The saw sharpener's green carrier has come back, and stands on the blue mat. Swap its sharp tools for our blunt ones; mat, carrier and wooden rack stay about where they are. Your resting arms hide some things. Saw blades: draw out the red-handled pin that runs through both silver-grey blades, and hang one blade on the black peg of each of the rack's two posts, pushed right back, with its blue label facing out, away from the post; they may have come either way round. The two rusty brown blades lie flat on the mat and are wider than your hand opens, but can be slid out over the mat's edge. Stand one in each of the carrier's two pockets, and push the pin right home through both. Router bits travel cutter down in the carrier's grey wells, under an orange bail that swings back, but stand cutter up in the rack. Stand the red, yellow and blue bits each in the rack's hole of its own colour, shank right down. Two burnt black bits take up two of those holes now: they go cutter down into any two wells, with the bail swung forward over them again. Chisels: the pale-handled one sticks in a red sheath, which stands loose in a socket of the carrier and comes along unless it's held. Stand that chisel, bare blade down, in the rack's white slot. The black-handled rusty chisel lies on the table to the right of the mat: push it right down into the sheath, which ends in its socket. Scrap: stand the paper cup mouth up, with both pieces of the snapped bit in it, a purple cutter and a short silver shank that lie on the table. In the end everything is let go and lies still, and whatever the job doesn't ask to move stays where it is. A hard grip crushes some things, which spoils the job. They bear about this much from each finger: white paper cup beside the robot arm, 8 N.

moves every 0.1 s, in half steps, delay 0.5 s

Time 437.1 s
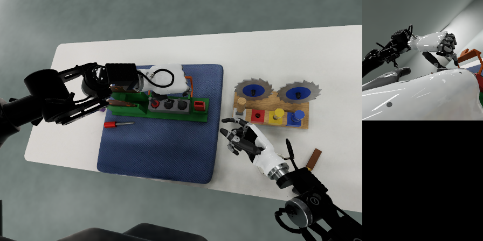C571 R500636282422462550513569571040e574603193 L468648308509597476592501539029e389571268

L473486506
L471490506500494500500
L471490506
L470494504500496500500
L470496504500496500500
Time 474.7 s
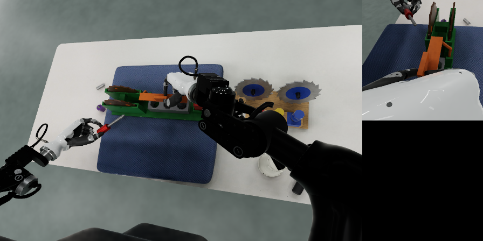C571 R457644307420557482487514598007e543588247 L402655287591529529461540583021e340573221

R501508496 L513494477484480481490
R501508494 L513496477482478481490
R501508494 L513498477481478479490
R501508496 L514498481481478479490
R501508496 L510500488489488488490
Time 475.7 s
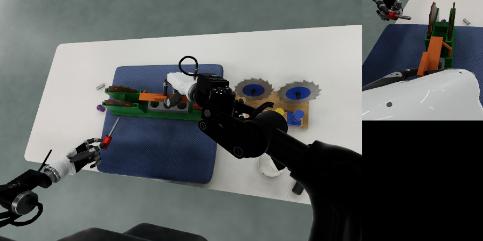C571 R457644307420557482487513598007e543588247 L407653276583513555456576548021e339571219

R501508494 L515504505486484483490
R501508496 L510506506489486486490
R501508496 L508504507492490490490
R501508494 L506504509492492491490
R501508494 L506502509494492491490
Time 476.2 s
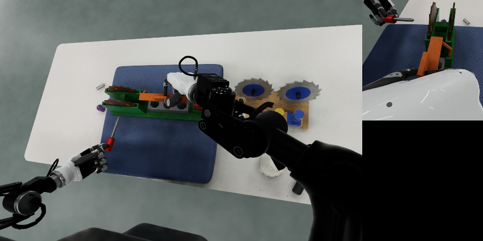C571 R457644307420557482487513598007e543588247 L410654275573510568463589527021e339574219

R501508496 L506502509496494493490
R501508496 L506502507494494493490
R501508494 L506502507494494493490
R501508494 L504500509497494495490
R501508496 L504502509497494495490
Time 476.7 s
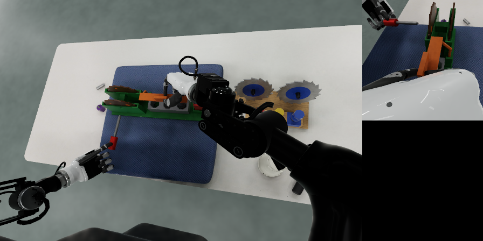C571 R457644307420557482487513598007e543588247 L411656276566509575471595514021e340577221

R501508496 L504502509497496495490
R501508494 L502502510497496497490
R501508494 L502500510497496497490
R501508496 L504500507497496495490
R501508496 L504502507497496495490
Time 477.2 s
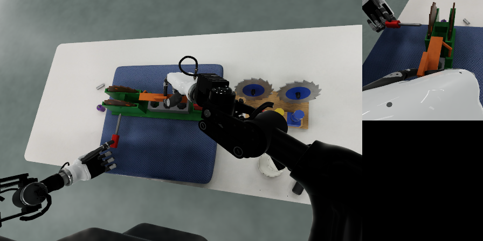C571 R457644307420557482487513598007e543588247 L412657277562510578476597507021e340578222

R501508494 L503500505
R501508494 L503498503
R501508496
R501508496
R501508494
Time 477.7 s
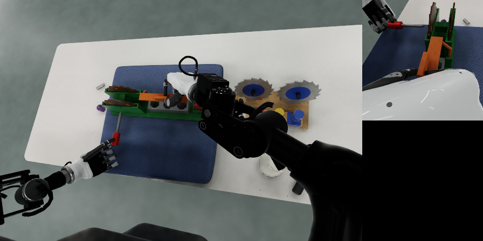C571 R457644307420557482487513598007e543588247 L413658279559510580479598503021e340580222

R501508494
R501508496
R501508496
R501508494
R501508494
R501508496
R501508496
R501508494
R501508494 L497500507
R501508496 L494502511498502500490
R501508496 L494500511
R501508494 L497498513
R501508494 L498500511
R501508494 L500500510
R501508496 L500500508
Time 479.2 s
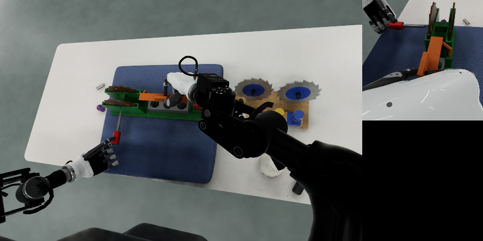C571 R457644307420557482487513598007e543588247 L413658280559510580480598502021e340580223

R501508496 L500500508
R501508494 L500502508
R501508494 L502500508
R501508494 L502500508
R501508494 L502500508
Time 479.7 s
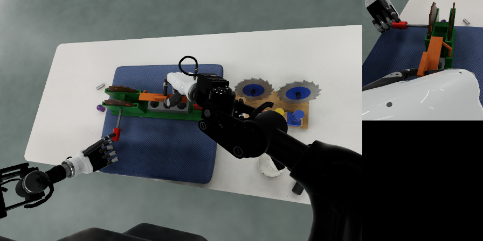C571 R457644307420557482487513598007e543588247 L413658283560511580480598502021e340580223

R501508494 L502498510
R501508494 L502498510
R501508494 L502498508
R501508494 L502498508
R501508494 L502498508
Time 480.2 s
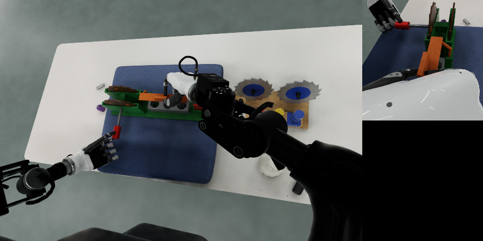C571 R457644307420557482487513598007e543588247 L413658285559511580480598502021e341581224

R501508494 L501498506
R501508494
R501508494
R501508494
R501508494
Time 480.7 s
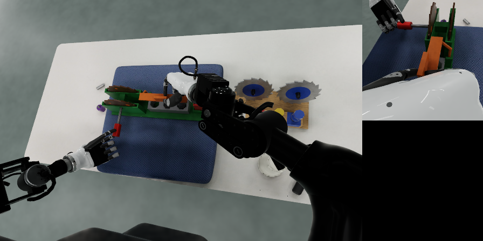C571 R457644307420557482487513598007e543588247 L413658287559511580480598502021e341581225

R501508494
R501508494
R501508494
R501508494
R501508494
R501508494
R501508494
R501508494
R501508494 L501500512
R501508494 L499500523
R501508494 L499500516
R501508494 L499500515
R501508494 L498500519
R501508494 L498500519
R501508494 L500500518
R501508494 L499502516
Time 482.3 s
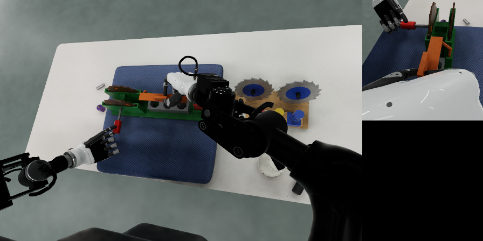C571 R457644307420557482487513598007e543588247 L413658290560511580480598502021e341582226

R501508494 L499502516
R501508494 L499500515
R501508494 L499500513
R501508494 L499500513
R501508494 L499500513
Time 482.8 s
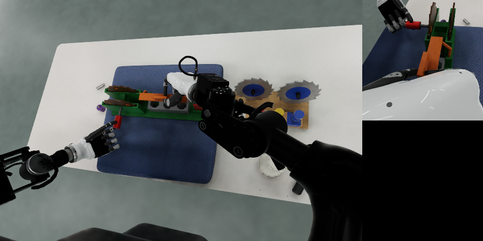C571 R457644307420557482487513598007e543588247 L413658294560511580480598502021e342583228

R501508494 L498500511
R501508494 L498502511
R501508494 L498502511e504492511
R501508494 L497500507e503490512
R501508494 L498498509
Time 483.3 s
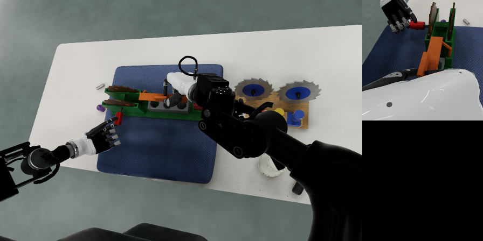C571 R457644307420557482487513598007e543588247 L413658297560511579480598502021e343584229

R501508496 L498500509
R501508496 L498500509
R501506494 L498500509
R501508494 L496500511
R501508494 L496500511
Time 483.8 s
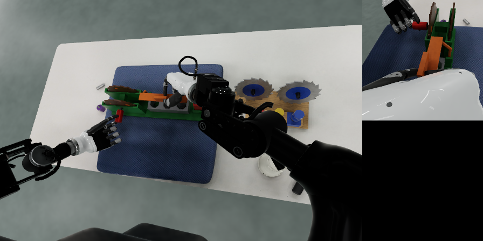C571 R457644307420557482487513598007e543589247 L414658299560511579480598502021e343584231

R501508496 L498500511
R501508496 L498500509
R501506494 L497500505
R503506493 L497500505
R503506493 L497500505
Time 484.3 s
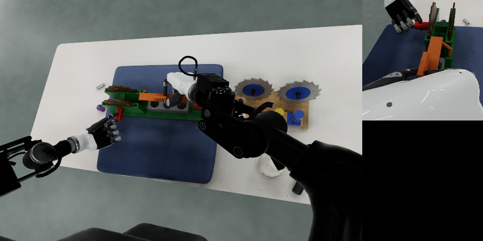C571 R457644307420557482487513598007e543589247 L414658300560511579480598502021e344584232

R501508494 L497500505
R501508494 L497500505
R503508493 L497500503
R503508493 L497500503
R501506494 L497500503
R501506494 L497500503
R503508493 L497500503
R503508493 L497500503
R501508494 L497500503
R501508494 L497500503
R503508493 L497500503500500500523
R503508493 L497500503500500500523
R501506494 L496500501500500502514
R501506494 L498506492496500501505
R503508493 L498506490
R503508493 L496504491
R503506493 L496502489500500500517
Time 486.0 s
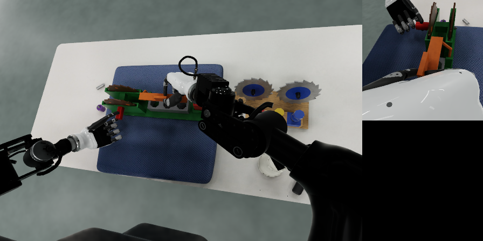C571 R457644307420557482487513598007e543589247 L414657302560510580480598502027e344584232

R503506493 L493500487500500500517
R503508493 L493502485498500500509
R501508494 L491502488
R501506494 L494502489
R503506493 L494502491
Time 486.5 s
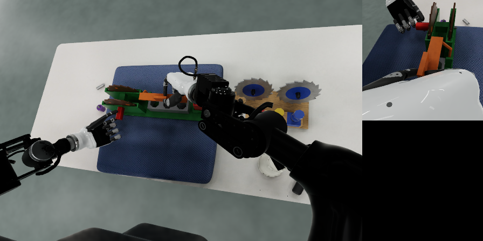C571 R457644307420557482487513598007e543589247 L413657301559510580480598502038e344584232

R503508495 L496502491
R501506496 L496502491
R501506494 L496502489
R503506493 L496502491
R503506495 L496502491
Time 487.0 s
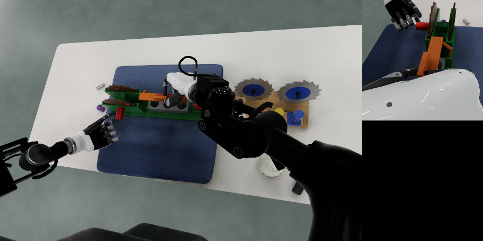C571 R457644307420557482487513598007e543589247 L411657299559510580480598502048e343582230

R501506496 L494502491
R501508496 L494502491
R503506493 L494502491
R503506493 L496502489
R501506496 L496502491
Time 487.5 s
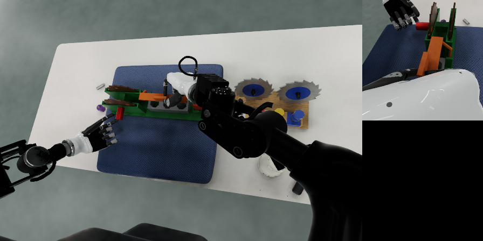C571 R457644307420557482487513598007e543589247 L410657298559510580480598502048e342581229

R501506496 L499502494
R503506493 L499502496
R503506493 L499502496
R501506496 L501502496
R501508496 L501502496
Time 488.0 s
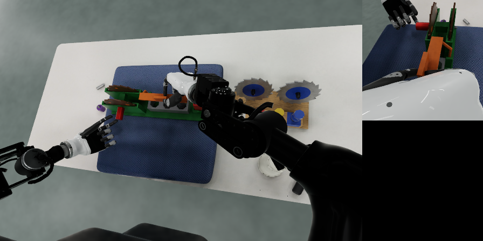C571 R457644307420557482487513598007e543589247 L409657296559510580480598502048e342580228

R503508495
R503506493
R501506494
R501506496
R503506495
R503506493
R503506495
R501506496
R503506495498500498532
R503506495498500498532
R501504496498500500518
R500498500500500502506
R502496500
R504494501
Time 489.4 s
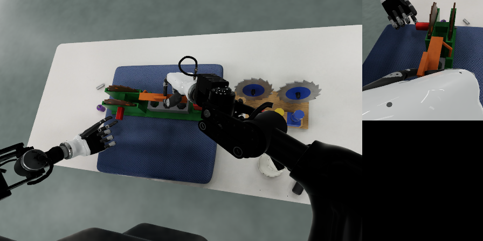C571 R457644307420557482487513598010e543589247 L409657296559511580480598502048e342580228

R517470503
R529446504
R547448498510496488500
R558468485515490476500
R562482476515488476506
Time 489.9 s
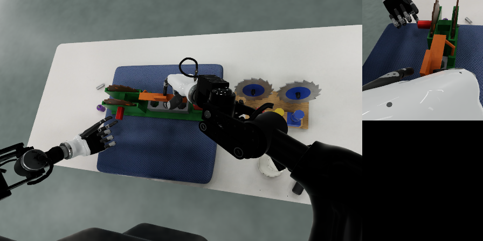C571 R457645306420557481487514598029e544588247 L409657296559511580480598502048e342580228

R564488474514490479506
R565494472512490479510
R564496472510492481508
R563500470511492483510
R563502470509492484509e538464467
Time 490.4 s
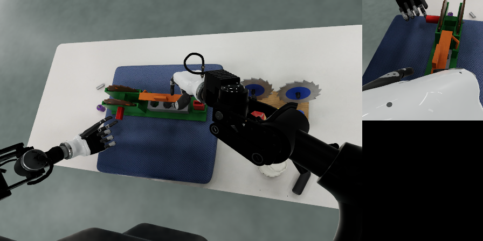C571 R468637302429567479481510598031e552580244 L409657296559511580480598502048e342580228

R563504468509494486511e536464466
R564502472511494485508
R563504468509492486510
R561506469509494486508
R560510467507494486510
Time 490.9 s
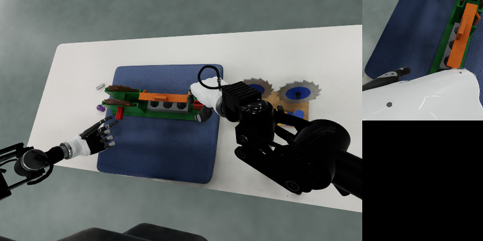C571 R482638294442579480475506597041e561574237 L409657296559511580480598502048e342580228

R560512467507494486509
R560512467507494486511
R558512465507494486508
R558514465509494486510
R558516465509494486508
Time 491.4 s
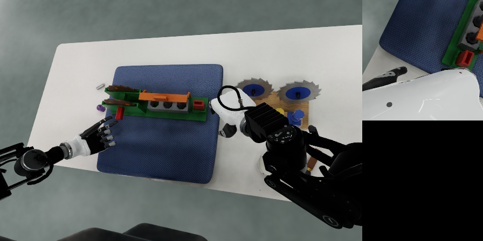C571 R498641285455588482468503595053e570568228 L409657296559511580480598502048e342580228

R560518465507494486506
R558518465507492486500
R558522465509492484500
R554522466509494484500
R532512479504496491500
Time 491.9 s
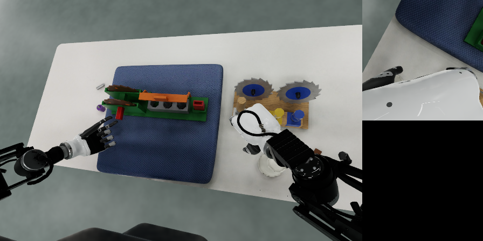C571 R512645275469594486462501592066e576565217 L409657296559511580480598502048e342580228

R527512484506496490500
R530514485508494488500
R529516482506496489500
R522510487505496493500
R516510490505496493500
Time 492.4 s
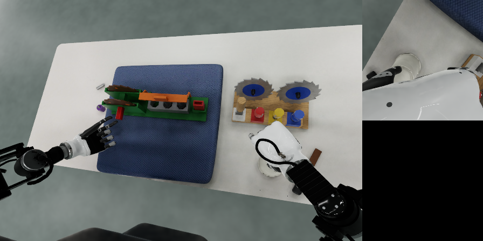C571 R526651267483598491455500589069e579563206 L409657296559511580480598502048e342580228

R515510495505498493500
R509508494505498493500
R507506494505496493500
R507508494503496495500
R507508496503498495500
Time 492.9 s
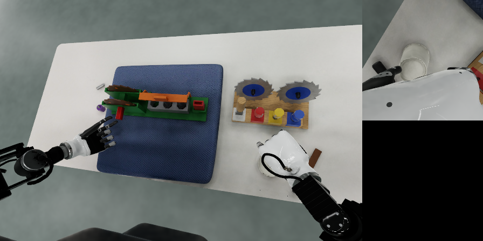C571 R532655263493600496450500587069e580563203 L409657296559511580480598502048e342580228

R508506498503498495500
R504504499
hold
hold
R501498504
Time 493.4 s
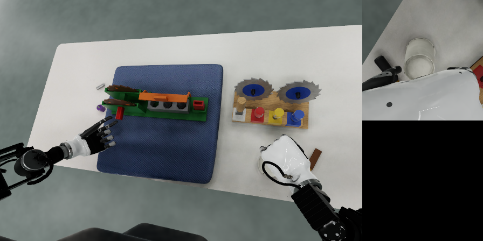C571 R535657261499600498448501586069e580563203 L409657296559511580480598502049e342580228

R501498504
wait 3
R502510500
R504518499
R503522495
R502512498
R500510498
R500512498
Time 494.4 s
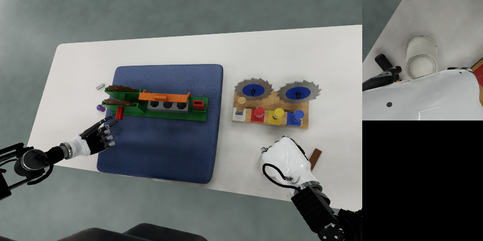C571 R535658261500600500447500585069e580564203 L409657296559511580480598502049e342580228

R499516496
R499516496
R500514498
R500508498500498498483
R500504498500498498483
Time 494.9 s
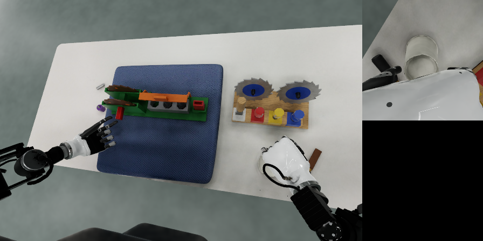C571 R536661261500600500447500585069e580566204 L409657296559511580480598502049e342580228

R499502496500500500493
hold
hold
hold
hold
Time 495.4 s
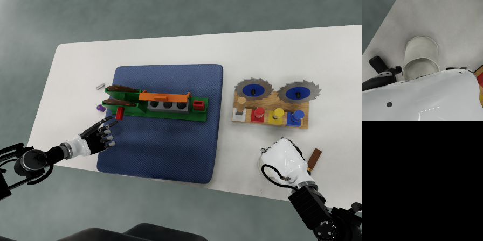C571 R536664261501600500447500585061e580568206 L409657296559511580480598502049e342580228

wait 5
R500500502
R500500502
hold
R500500500
hold
R500498502
R500494500
R500494500
R500496502
hold
hold
hold
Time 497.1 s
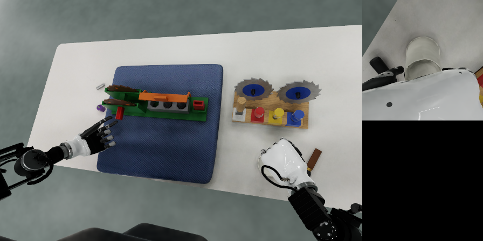C571 R536664260501600500447501585057e580568206 L409657296559511580480598502049e342580228

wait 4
R500508500
R500514500
R498516498
R499514496
R499514496
R499514496
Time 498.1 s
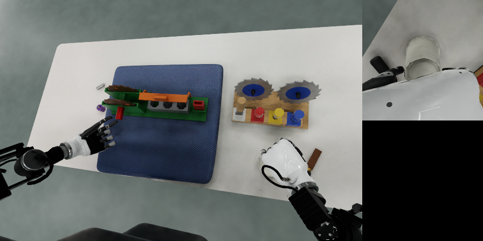C571 R536664261501600500447500585057e580567206 L409657296559511580480598502049e342580228

R499512494
R499510494
R501508494
R500508492
R500494492
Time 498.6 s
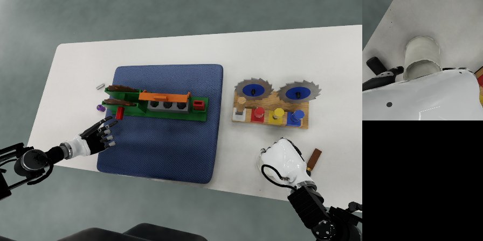C571 R536666261500600501447499585057e580569207 L409657296559511580480598502049e342580228

R500482492
R500470498
R498466500
R498466500
R500466500
R500480502
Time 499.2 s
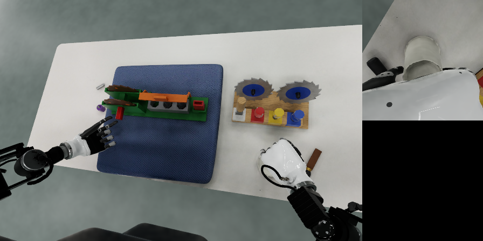C571 R536665261501600500447500585057e580569207 L409657296559511580480598502049e342580228

R500494502
hold
hold
R497492507497504507500 L496492501512508508500
R495482513495508513500 L492486500522516516500
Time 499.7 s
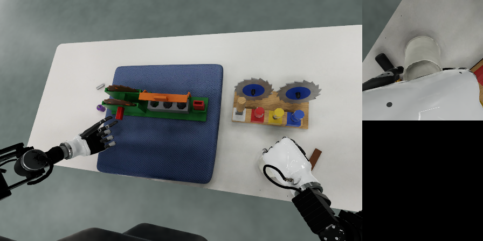C571 R536658260501600500447501585057e580564202 L409657296559511580480598502049e342580228

R496476521495510515500 L490482500524518517500
R494478522495510513500 L490480502526518515500
R492480522495510513500 L490478502526518515500
R490480521495510515500 L492480500524516517500
R490480519495510515500 L494478499526516517505
R490480519495510513500 L494478499526518517505
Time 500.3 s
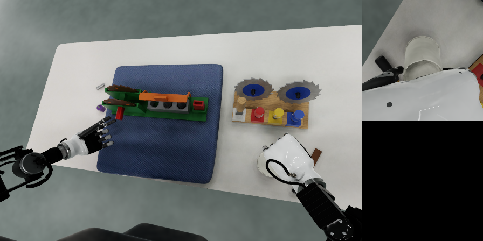C571 R535655262494600496450500587057e580562201 L408655296565508576473595514049e341579227

R488482519495508513500 L494480499524518517507
R486484519495508515500 L496478499524518517506
R483486518495510515500 L498476498526518517506
R481486518495510513500 L498474500526518517505
R479486517495508513500 L500476500526516515506
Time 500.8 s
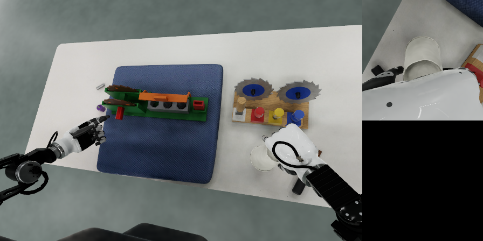C571 R532650266479597492459499591057e580561201 L407649296576502565464584541050e341576224

R479486515495508515500 L500476500526516515505
R481488514495508515500 L502476498524518517506
R481488514495508513500 L502474498526518517505
R479488515495508513500 L504474499526518517506
R477488515495508513500 L503476497524516517505
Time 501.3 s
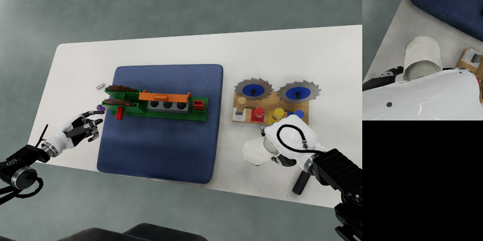C571 R528646271465593489468499595057e580561203 L406643296586501551461565565056e340573222

R476490513495508513500 L506474499524516517506
R476490513495508513500 L508474498524516515505
R476492513493508514500 L510474498523516513506
R476492513495508513500 L510476498524516515505
R476492511495508513500 L510476498524516515506
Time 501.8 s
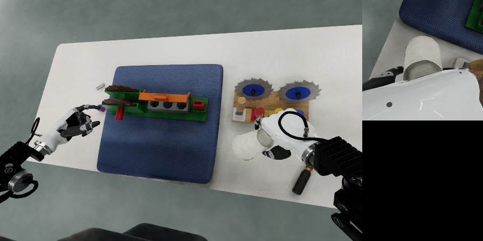C571 R523643274452587488476500597057e579562205 L408637295593505536465541584062e340570221

R476492511495508513500 L512476497521514514505
R476494511495508513500 L514476497521514512506
R475496509495510513500 L516476497521514512505
R475498509493510514500 L516476499521514514506
R473496508493508514500 L516478499521514512505
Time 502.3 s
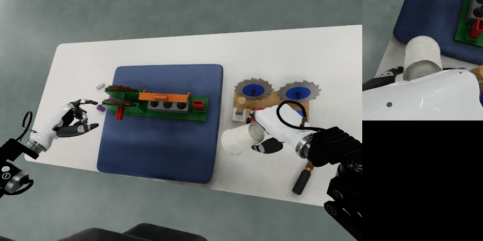C571 R517640277440579488484503599057e579563209 L410631294596513523475517595067e340568219

R473496508495508513500 L516478499519514512506
R475496507495508513500 L518480496519512512505
R475498505493508514500 L520480496519512510506
R475498507493508514500 L520482498519512510505
R473498506493508514500 L520482498519512510505
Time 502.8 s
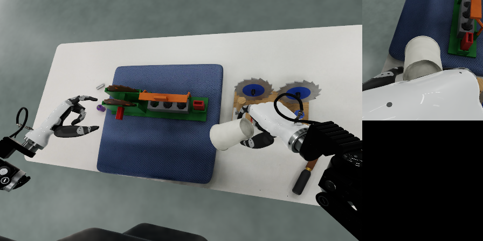C571 R511638280429570489491507599057e578565212 L414626292597521513487496599073e340567219

R473498506495510513500 L523484495517512511500
R472498504495510513500 L526484496515512511505
R470498502493508514500 L526484496516512509500
R470498502493508514500 L525486495516512507505
R472500502493508514500 L526488496514510507500
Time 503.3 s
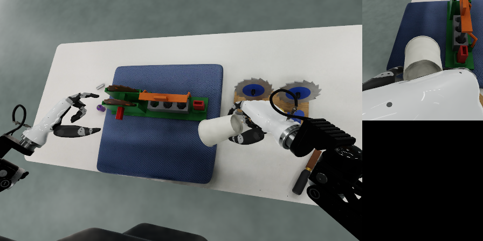C571 R504636282420559492498511599057e577567215 L419621291595530507500479598080e340567219

R471500500493508516500 L528490496514510509505
R469500500493508516500 L528490496514510507505
R469500498493508516500 L528490496511510506500
R469498498493508516500 L530492496512510508500
R469498498491508516500 L529494494512508508500
